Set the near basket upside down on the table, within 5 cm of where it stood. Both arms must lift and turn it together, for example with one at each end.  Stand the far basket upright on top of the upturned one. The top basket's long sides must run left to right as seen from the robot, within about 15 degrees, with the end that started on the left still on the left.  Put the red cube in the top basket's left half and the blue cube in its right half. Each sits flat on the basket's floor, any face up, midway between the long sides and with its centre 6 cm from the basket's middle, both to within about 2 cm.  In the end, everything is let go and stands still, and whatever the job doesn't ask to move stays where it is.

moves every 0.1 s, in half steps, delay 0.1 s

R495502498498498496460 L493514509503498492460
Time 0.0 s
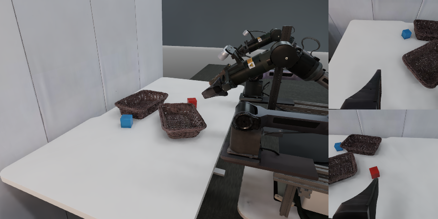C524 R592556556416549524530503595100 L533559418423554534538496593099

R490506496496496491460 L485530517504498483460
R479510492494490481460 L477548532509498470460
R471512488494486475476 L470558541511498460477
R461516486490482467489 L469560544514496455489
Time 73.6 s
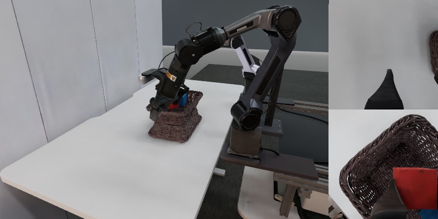C524 R505593474471595485455501589049 L492578415462591518541500591068

R496498491498500505490 L490484502
R497500493 L490484502
R499496492 L490484502
R499492494 L490484502
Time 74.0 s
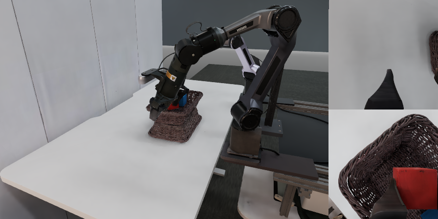C524 R505594474471594484455501589049 L492578415462591518541500591068

R498488494 L490484502
R498488494 L492486501
R498486494 L494490501
R498486494 L497494499
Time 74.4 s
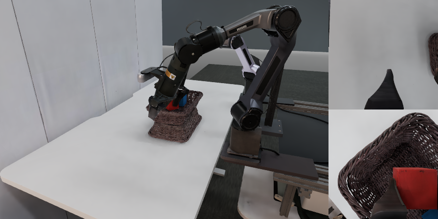C524 R505594474471594484455501589049 L491577415460590518541499591068

R498486494
R498486494
R498486494
R498486494
R498488494
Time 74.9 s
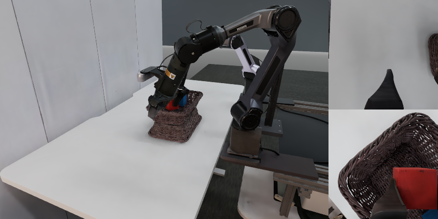C524 R505594474471594484455501589049 L491577415460590519541499591068

R497488497
R497490497
R497490499
R497490499
R497490499
R497490499
R497490499
R497490499
R497490499
R497492499
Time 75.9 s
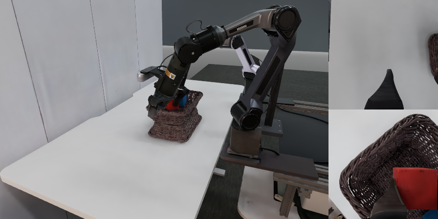C524 R505594473470594484455501589049 L491577415460590519541499591068

R498494501
hold
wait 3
R500514500
R500526500
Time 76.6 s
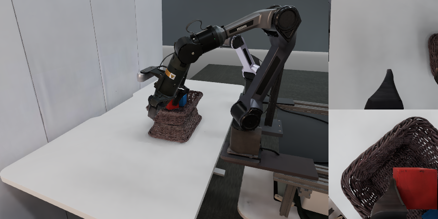C524 R505593473469594484455501589049 L491577415460590519541499591068

R503532501
R503534503
R503530503
R501528502
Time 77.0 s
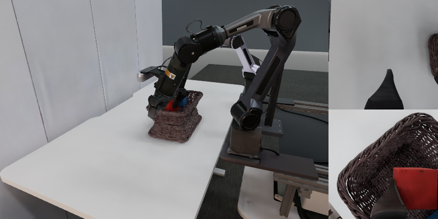C524 R505596473469593483455501589049 L491577415460590519541499591068

R502524504
R502526504
R503530503
R504530505
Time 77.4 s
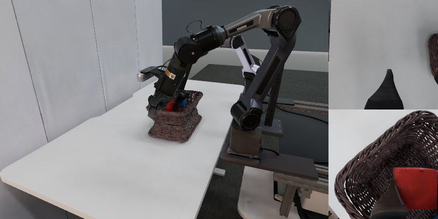C524 R505598472468593483455501589049 L491577415460590519541499591068

R504526505
R502522506
R502520504
R502520504
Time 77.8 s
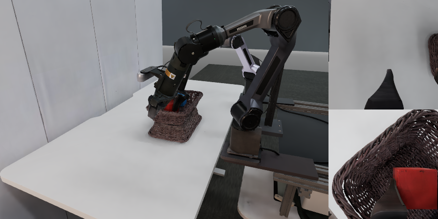C524 R505599473468593483455501589049 L491577415460590519541499591068

R502518504
R502516504
R502516504
R502516504
R502516504
R502516504
R502516504
R502514504
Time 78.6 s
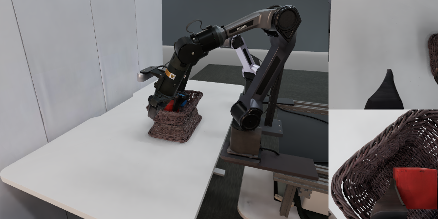C524 R505600473468593483455501589049 L491577415460590519541499591068

R502510504
R502506504
R502504504
R499502503
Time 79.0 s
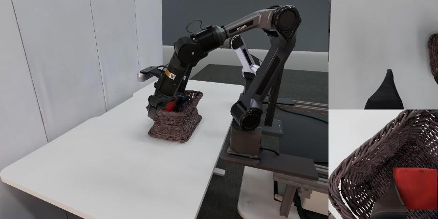C524 R505601473469594484455501589049 L491577415460590519541499591068

hold
R499500503500500500520
R499500503500500500520
R499500503500500500517
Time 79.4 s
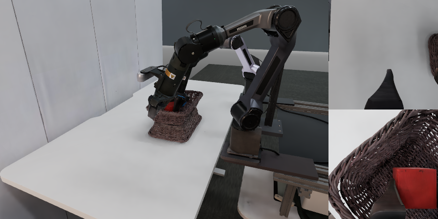C524 R505601473469594484455501589058 L491577415460590519541499591068

hold
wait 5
R503480503
R506460504
R513430510
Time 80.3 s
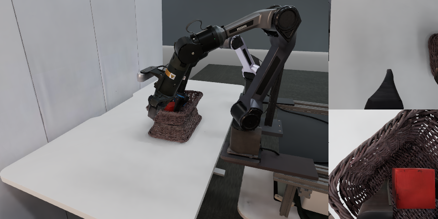C524 R505600473469594484455501590068 L491577415460590519541499591068

R518408516
R532398534
R545398550
R554422562
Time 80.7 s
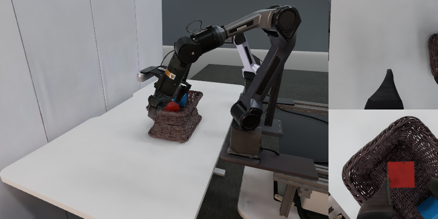C524 R508587476468593484455500590068 L491577415460590519541499591068

R559448566
R554468562
R554478560
R551478559
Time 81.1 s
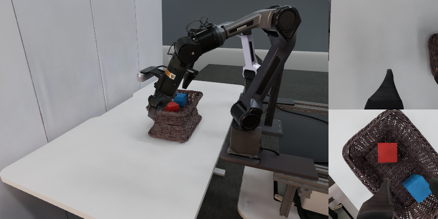C524 R516577488468594485456500590068 L491577415460590519541499591068

R548478556
R540478548
R534482540
R529486531
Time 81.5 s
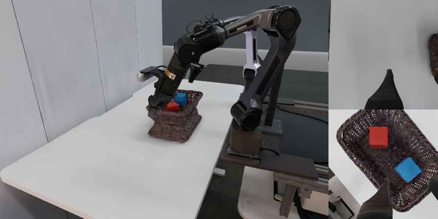C524 R524574498469594485456500590068 L491577415460590519541499591068

R524488525
R519490518
R514492512
R512494508
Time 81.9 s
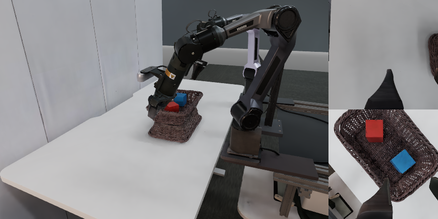C524 R527572502468594485456500590068 L491577415460590519541499591068

R512496508
R512494508
R510494509
R510494509
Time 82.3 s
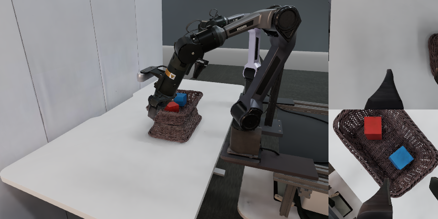C524 R529571505468594484455500590068 L491577415460590519541499591068

R508496503
R506498499
R503500497
R503500497
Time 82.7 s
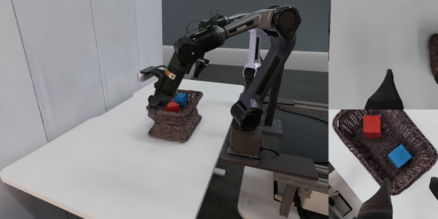C524 R530570506468594484455500590068 L491577415460590519541499591068

R502498495
R502498495
R502498495
R502498495
R502498495
R500498496
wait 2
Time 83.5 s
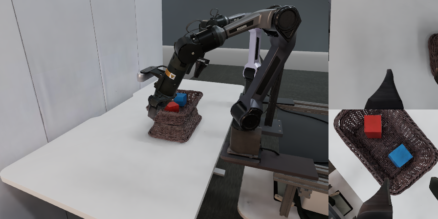C524 R530570506469594484455501589068 L491577415460590519541499591068

hold
hold
hold
hold
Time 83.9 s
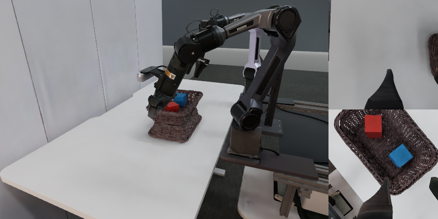C524 R530570505469594483455501589068 L491577415460590519541499591068

hold
hold
hold
hold
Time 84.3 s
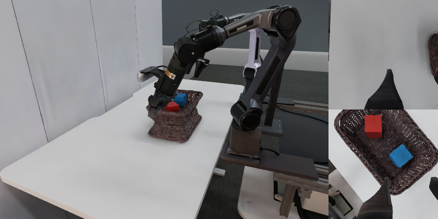C524 R530570505469594483455501589068 L491577415460590519541499591068

hold
hold
hold
hold
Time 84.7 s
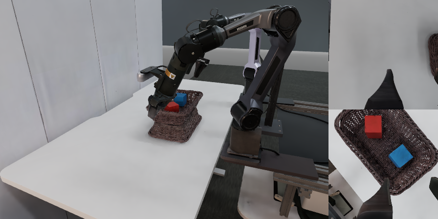C524 R530570505469593483455501589068 L491577415460590519541499591068

done
